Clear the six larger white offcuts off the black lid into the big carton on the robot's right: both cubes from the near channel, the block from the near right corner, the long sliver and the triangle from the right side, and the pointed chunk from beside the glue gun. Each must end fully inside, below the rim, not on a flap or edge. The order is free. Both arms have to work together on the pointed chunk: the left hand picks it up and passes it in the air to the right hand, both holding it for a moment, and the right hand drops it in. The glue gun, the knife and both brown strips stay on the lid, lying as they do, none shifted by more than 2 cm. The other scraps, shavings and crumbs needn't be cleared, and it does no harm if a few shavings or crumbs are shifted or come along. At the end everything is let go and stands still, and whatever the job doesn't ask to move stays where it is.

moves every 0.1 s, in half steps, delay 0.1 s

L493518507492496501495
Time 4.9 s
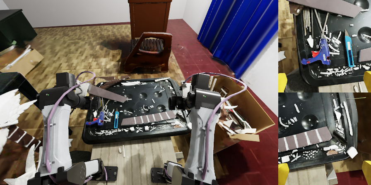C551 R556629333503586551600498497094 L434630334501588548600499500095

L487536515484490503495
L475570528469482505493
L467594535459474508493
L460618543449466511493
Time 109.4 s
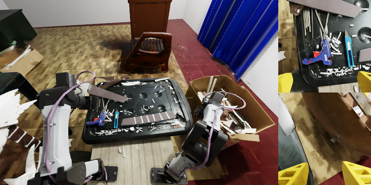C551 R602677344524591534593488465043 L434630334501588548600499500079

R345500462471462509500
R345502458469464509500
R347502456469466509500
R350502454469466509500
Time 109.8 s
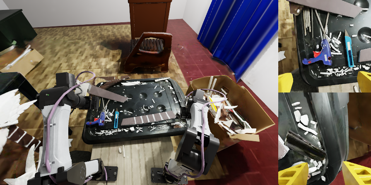C551 R576676341514596525599489489043 L434630334501588548600499500079

R350502452469470509500
R352502452469470509500
R352500450467472507500
R354494454471476507500
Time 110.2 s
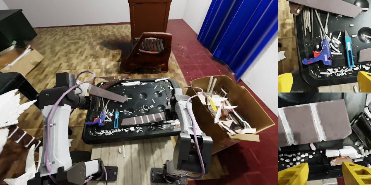C551 R550676336505599513599493513043 L434630334501588548600499500079

R353492462473480508500
R354496467479492506500
R352502466486502505500
R351504464490510503500
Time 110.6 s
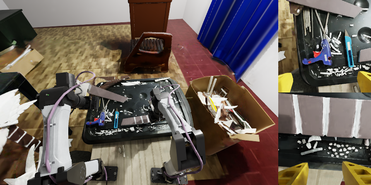C551 R525674331502600504595497530043 L434630334501588548600499500079

R350506468494514501500
R360516477496516502500
R371526482496516502500
R403544487496518502500
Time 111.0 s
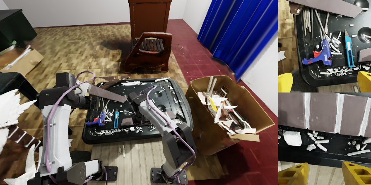C551 R501675325501600502595498532043 L434630334501588548600499500079

R424556495498516502500
R454552500498514502500
R476548504498510502500
R488536501498508500500
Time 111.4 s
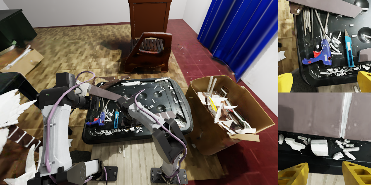C551 R490681323501600501596499528043 L434630334501588548600499500079

R492524501
R494514501
R498508502500502500500
R498508500
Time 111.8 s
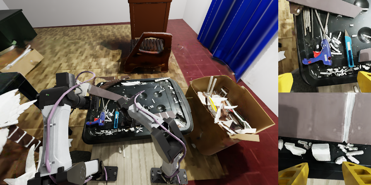C551 R489683324501600501597499526043 L434630334501588548600499500079

R498508500
R498508500
R498508498
R498508498
R498508498
R498506498
R498506498
R498506498
R498506498
R498506498
R500506498
R500506498
R500506498
R498504498
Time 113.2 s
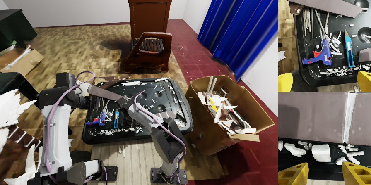C551 R489683324500600501597499525043 L434630334501588548600499500079

R498504500
R498504500
R498504500
R500504500
R500504500
R500504500
R500504500
R500504498
R493522493496502498500
R485542489494502497500
R485550491
R491546493
R494530501
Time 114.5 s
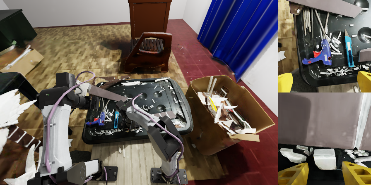C551 R488689322502600498597498525043 L434630334501588548600499500080

R494520503
R494512503
R496508502
R496508502
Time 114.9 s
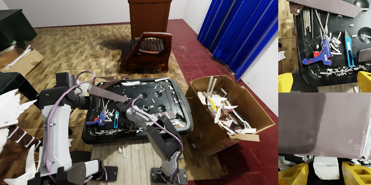C551 R488692322502600499597498524043 L434630334501588548600499500080

R496508502
R496508502502502502495
R496508502500502502495
R498508502500500500493
R498506502500500500493
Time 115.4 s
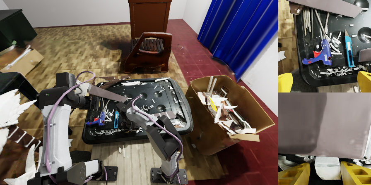C551 R487692322501600499597499524038 L434630334501588548600499500080

R498508500500500500493
R500506500500500500493
R500508500500500500493
R500508500500500500493
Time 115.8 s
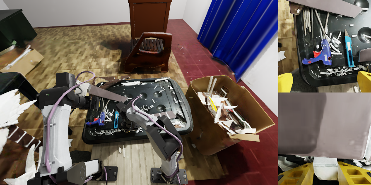C551 R487692322501600499597499524028 L434630334501588548600499500080

R500508500500500500493
R500508498500500500493
R500508498500500500495
R500508498500500498495
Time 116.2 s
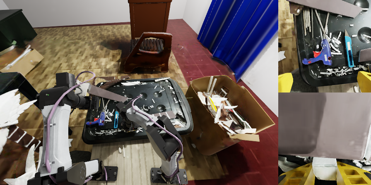C551 R487692323501600499597499524024 L434630334501588548600499500080

R500480498502500500506
R502454498
R500430496
R500408498
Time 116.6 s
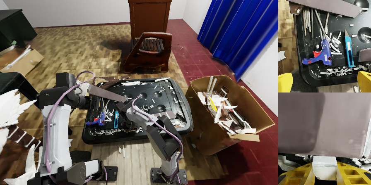C551 R487691322501600499597499524024 L434630334501588548600499500080

R500410498
R505422492
R511454491
R511478493
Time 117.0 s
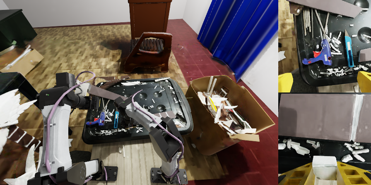C551 R486681323500600500597500524024 L434630334501588548600499500080

R508484497
R506484499
R506484499
R506484499
R506484499
R504484498
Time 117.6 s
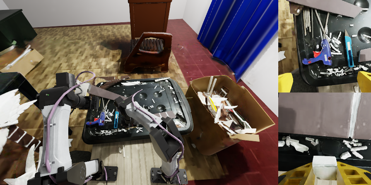C551 R487681323501600499597499524024 L434630334501588548600499500080

R502486498
R500490500
R500494500
R500494502
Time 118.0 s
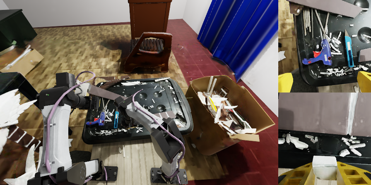C551 R487679322501600499597499524024 L434630334501588548600499500080

R500494502
R500494502
R500494502
R500494502
R498494502
R498496502
R498496502
R498496502
R498496502
R520494506504504500500
R541492510508508499500
R579490517512514497500
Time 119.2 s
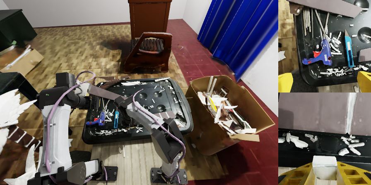C551 R488678322500600500597500523024 L434630334501588548600499500080

R608492524515518493500
R634492532519522490500
R649490536521524488500
R657490539523524488500
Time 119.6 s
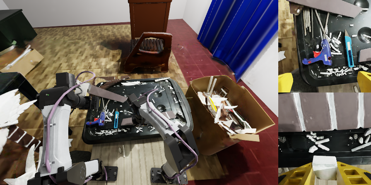C551 R506675325502600506599497511024 L434630334501588548600499500080

R659488539523524486500
R659490541523522486500
R657490541523520486500
R659492541523520486500
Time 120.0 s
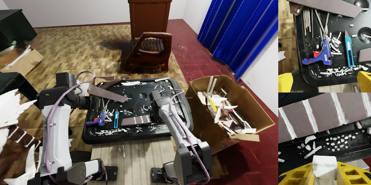C551 R533671329508598516599493492024 L434630334501588548600499500080

R657492541523518486500
R657492543523518486500
R658494547523518486500
R658496549523518486500
